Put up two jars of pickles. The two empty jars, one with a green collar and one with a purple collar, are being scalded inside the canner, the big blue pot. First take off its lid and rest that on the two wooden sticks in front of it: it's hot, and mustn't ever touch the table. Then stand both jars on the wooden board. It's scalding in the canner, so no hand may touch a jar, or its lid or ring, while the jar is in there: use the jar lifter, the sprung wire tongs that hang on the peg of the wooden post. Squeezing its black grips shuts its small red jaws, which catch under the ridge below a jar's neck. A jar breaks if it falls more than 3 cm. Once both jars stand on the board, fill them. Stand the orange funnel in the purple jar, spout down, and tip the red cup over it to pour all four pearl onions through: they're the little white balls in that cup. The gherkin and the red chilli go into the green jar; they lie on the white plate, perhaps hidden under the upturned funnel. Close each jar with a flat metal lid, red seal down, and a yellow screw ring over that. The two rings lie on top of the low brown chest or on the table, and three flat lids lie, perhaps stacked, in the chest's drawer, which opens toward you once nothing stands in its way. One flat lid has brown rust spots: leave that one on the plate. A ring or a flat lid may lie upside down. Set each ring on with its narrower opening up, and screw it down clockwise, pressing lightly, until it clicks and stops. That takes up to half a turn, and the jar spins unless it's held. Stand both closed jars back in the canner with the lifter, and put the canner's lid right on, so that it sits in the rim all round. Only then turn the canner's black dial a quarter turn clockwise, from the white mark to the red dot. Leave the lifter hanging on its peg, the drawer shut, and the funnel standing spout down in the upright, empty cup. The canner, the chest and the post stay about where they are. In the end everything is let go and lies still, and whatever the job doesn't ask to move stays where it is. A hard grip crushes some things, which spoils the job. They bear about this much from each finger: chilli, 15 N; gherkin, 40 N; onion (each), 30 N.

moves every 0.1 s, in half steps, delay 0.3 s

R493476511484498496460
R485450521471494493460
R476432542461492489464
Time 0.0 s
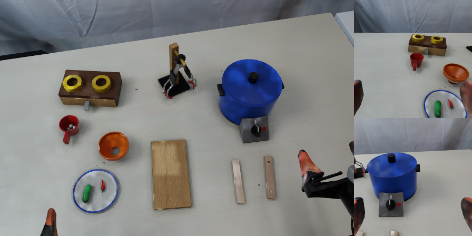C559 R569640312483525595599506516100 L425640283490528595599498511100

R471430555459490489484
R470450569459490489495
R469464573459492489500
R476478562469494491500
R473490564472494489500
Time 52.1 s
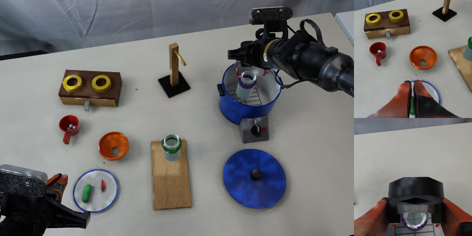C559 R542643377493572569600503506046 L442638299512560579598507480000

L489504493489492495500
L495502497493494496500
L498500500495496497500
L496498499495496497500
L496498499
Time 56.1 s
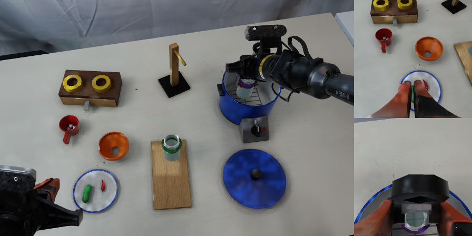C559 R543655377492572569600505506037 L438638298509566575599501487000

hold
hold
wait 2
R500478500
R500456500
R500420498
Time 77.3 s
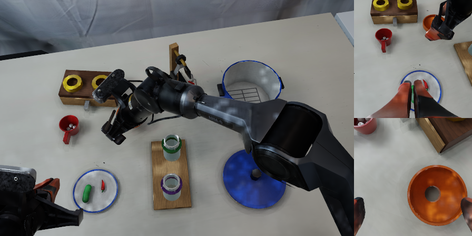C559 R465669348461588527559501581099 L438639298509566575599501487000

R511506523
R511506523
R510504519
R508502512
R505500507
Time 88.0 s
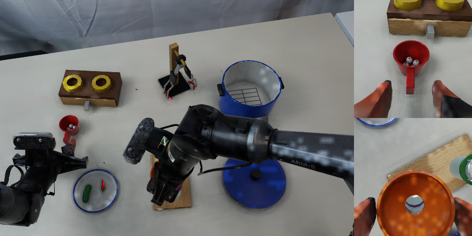C559 R492655307477597510542500591076 L424675337503553585600500497040

R500502498508500520490
R503504497508500520490
R503504497508500520490
R501508496506500518490
R498512498505500513490
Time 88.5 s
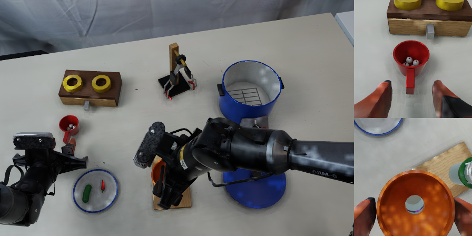C559 R493656307464592517542500591076 L424675337503553585600500497040

R498510498502500509490
R498504498
hold
hold
hold
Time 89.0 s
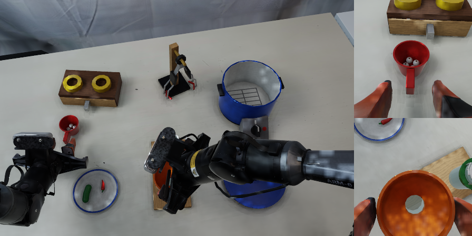C559 R493658307457588520542500591076 L424675337503553585600500497040

L498508510
L496512518502504500500
L495516521
L496522516
L499524512
L502524509
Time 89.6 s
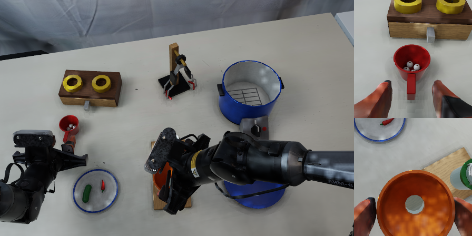C559 R493658306456588520542501591076 L423675339503552585600500496040

L504524509
L502524509
L503520507
L501514504
L500512500
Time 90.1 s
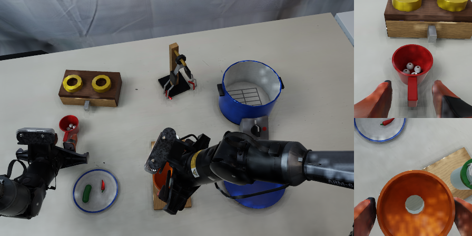C559 R493658306456588520542501591076 L423678342504552585600500495040

L500510500
L500510498
L500510498
L500508498
L500506500
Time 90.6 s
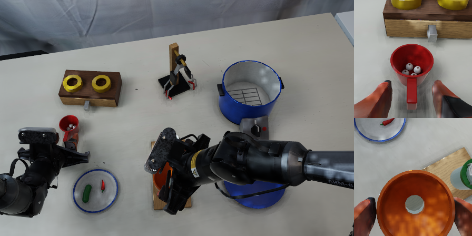C559 R493658306456588520542501591076 L424679342505552585600500495040

hold
hold
hold
hold
L500498500500502500460
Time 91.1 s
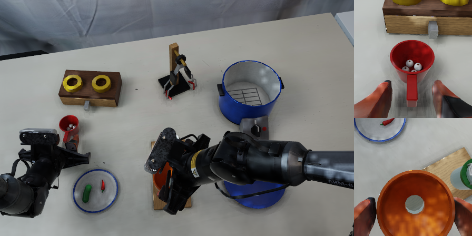C559 R493658306456588520542501591076 L424680342504553585600500495040

L500498500500502500460
L500500500500500500475
L500500500500500500491
L500500500500500500491
L500500500500502500491
hold
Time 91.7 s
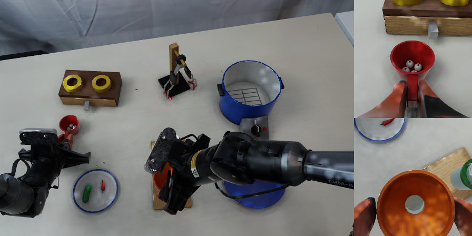C559 R493658306456588520542501591076 L424680342504552585600500495010

hold
hold
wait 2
R500500500500500500525 L502470498
R500500500500500500525 L505440497
R500500500500500500517 L505446497
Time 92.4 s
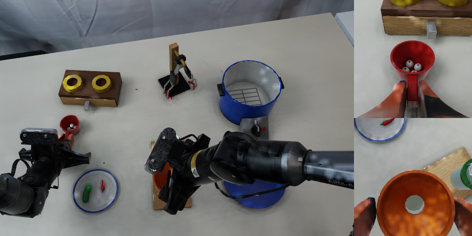C559 R493658306456588520542501591076 L424680342505552585600500494010

L522450483503510505491
L542454468504520511491
L547456465505522513491
L558462460506528518491
L568470454508532520491
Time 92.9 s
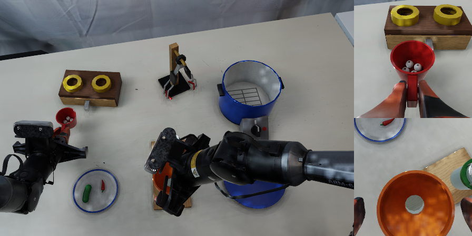C559 R493658306456588520542501591099 L425671342506550586600502492010

L556478459507526516491
R511474498500502500500 L558476462509528516491
R521444497502504500500 L560470462511530517491
R524440495 L557472466511528515491
R546452506504512501500 L557474464511528515491
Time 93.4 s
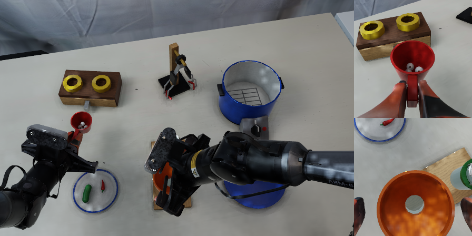C559 R493658306456587520542501591099 L436664335516548586596513474010

R566468517507520504500 L558474462511528515491
R583478525509528504500 L558472462513528515491
R589488531509532504500 L560472460513528515491
R589488534511532507500 L560472460513528515491
R585488534510532509500 L558474460511528515491
